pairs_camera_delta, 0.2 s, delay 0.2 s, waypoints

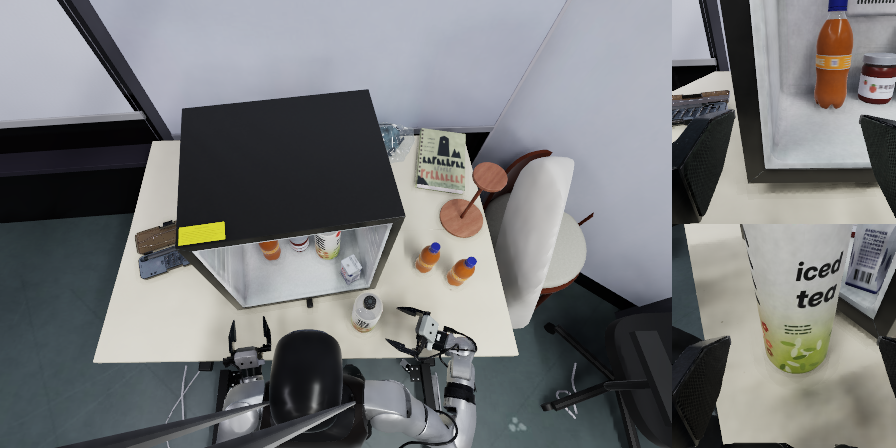R 156 265 907, -89 -22 39, 39 -81 44, 84. L -223 253 885, -14 -93 35, 99 -10 14, 71. Camera 1031, 0 -45 -89

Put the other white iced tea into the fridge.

R: position x=-33 y=-12 z=+7 rotation rx=-0.4 ry=+0.3 rz=+0.1 | L: position x=+0 y=+0 z=-1 rotation rx=+0.0 ry=+0.7 rz=-0.1 grip=+1
